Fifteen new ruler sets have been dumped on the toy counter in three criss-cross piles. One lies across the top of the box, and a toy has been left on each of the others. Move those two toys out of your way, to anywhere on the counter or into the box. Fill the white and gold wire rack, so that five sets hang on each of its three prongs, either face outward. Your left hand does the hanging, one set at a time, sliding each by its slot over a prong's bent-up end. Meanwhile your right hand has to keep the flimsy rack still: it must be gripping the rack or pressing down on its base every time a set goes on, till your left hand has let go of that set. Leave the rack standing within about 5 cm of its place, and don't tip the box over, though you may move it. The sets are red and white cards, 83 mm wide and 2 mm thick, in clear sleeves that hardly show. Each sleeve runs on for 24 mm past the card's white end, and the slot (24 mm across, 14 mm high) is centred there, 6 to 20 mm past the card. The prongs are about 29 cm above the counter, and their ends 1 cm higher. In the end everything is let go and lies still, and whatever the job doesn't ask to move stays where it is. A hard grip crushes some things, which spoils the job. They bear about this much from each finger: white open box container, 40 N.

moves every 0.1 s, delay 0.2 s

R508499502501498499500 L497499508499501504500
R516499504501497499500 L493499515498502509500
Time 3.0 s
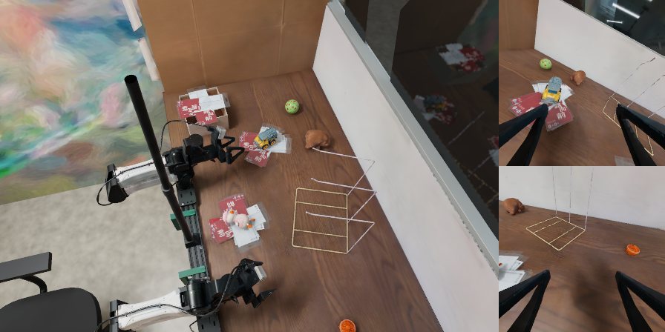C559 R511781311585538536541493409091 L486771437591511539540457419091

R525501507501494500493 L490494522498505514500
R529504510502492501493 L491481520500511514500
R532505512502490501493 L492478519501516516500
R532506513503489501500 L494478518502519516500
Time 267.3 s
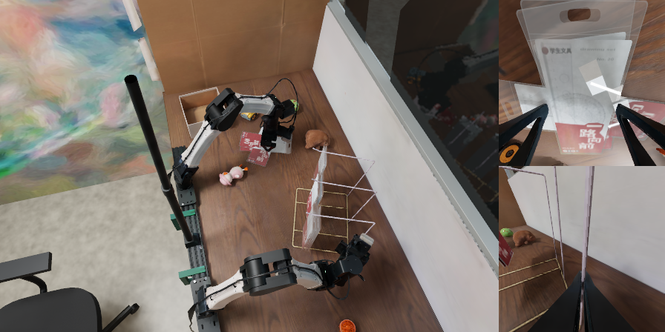C559 R593779346561516578578502438003 L518815469499600499481498402091

L500503499
L500502499
L500502499
L500502499
L500502499
L500502499
L500502499
L500502499499501501483
L500502499499501501483
L499502498499500501491
L499501499499500501491
L499494498499500501491
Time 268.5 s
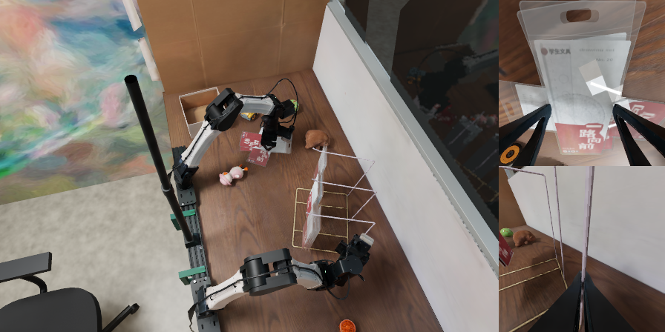C559 R593779346561516578578502438003 L518815469499600499481499402083

L499486499
L501473499
L502461499
L507451496501500490490
L513444493501500481490
L513436483500500474490
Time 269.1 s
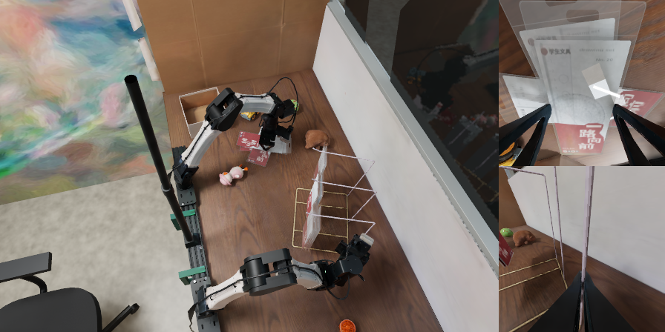C559 R593779346561516578578502438003 L515812467493600495481494402082

L515429478499499470490
L515432473498499469490
L515438468496498470490
L515443463495498470490
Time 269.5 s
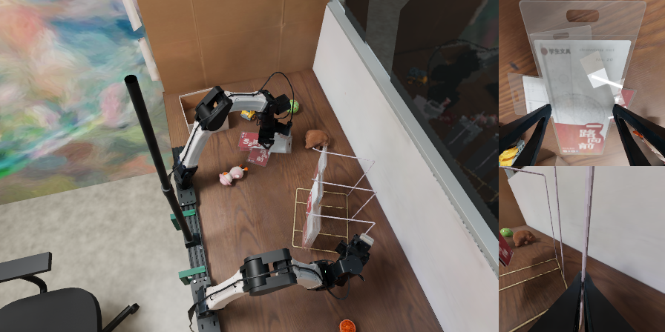C559 R593779346561516578578502438003 L517803462513599494480497402082

L515445461494498470490
L516446457493498470490
L515446456493498470490
L514448456493498470490
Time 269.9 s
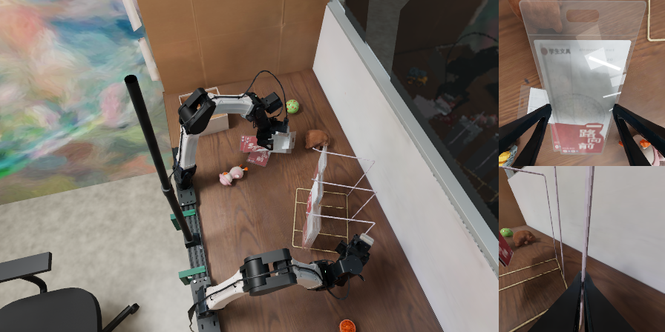C559 R593779346561516578578502438003 L521793454540591492482499402082

L513449456492498471490
L511451456492498471490
L510453456492498472490
L509455457491498473490
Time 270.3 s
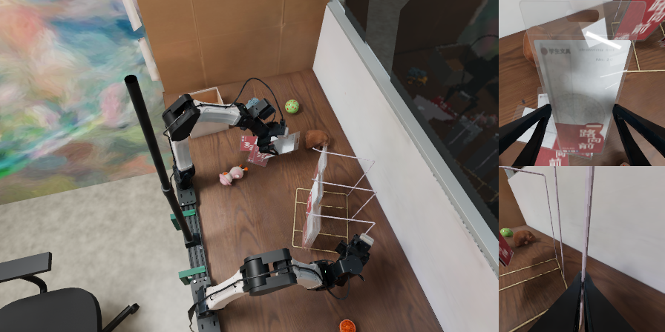C559 R593779346561516578578502438003 L526785442566575489483501401082

L509456459491498473490
L508458460491498474490
L508460462491498474490
L509461466492496475490
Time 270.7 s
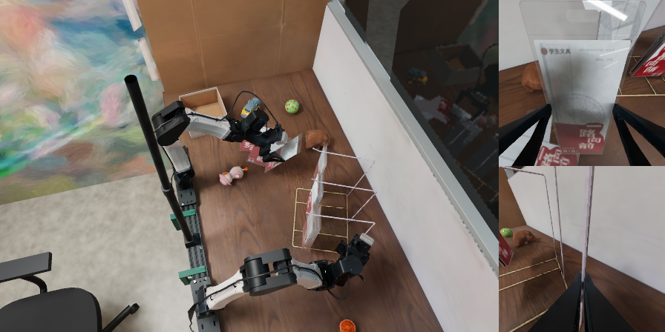C559 R593779346561516578578502438003 L532777428586548486483502402082

L509463471492495476490
L506470482494495484490
L506478487494495487490
L508479489495495486490
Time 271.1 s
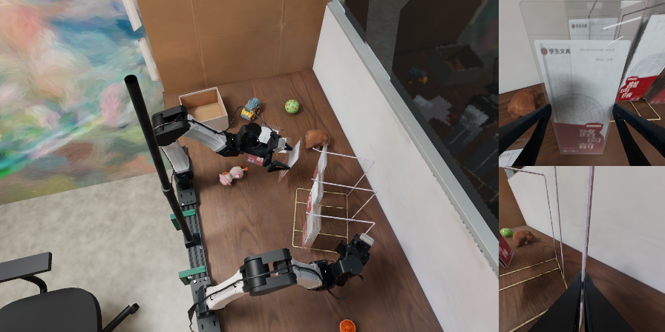C559 R593779346561516578578502438003 L535769416596524483482501402082

L508478488495496486490
L506482491496496489490
L507482494497496491490
L508482496497497493490
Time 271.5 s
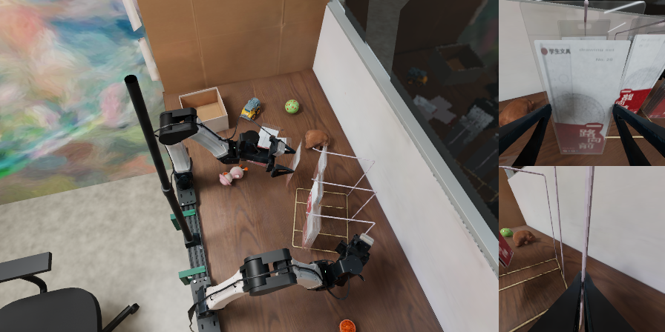C559 R593779346561516578578502438003 L538768412598511484484500401082

L508481498497497494490
L509476498498498492490
L511472497498498491490
L511471497498498491490
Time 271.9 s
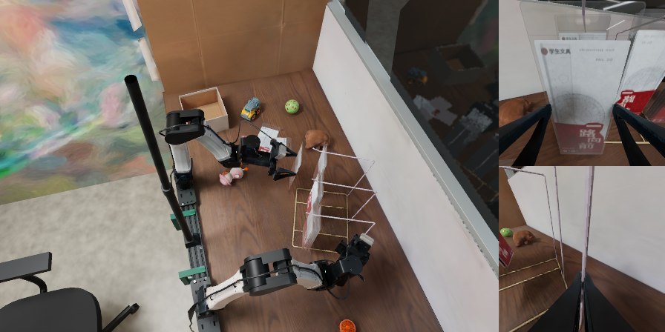C559 R593779346561516578578502438003 L540770411598510486486499401082

L510469497498499491490
L508466499499499491490
L507466499499499492490
L507466499499499492490
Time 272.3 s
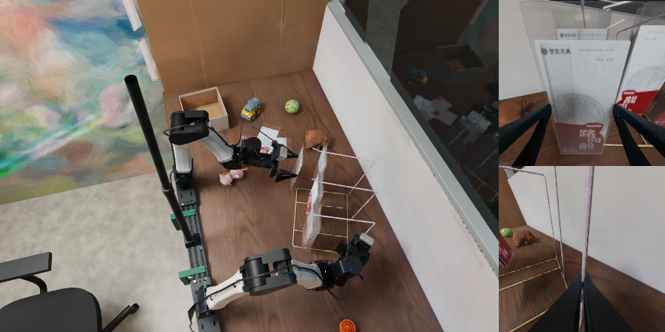C559 R593779346561516578578502438003 L541771411599510486486499401082

L507467499499499492490
L504471499499499493490
L500478499499499494490
L500484500499499496490
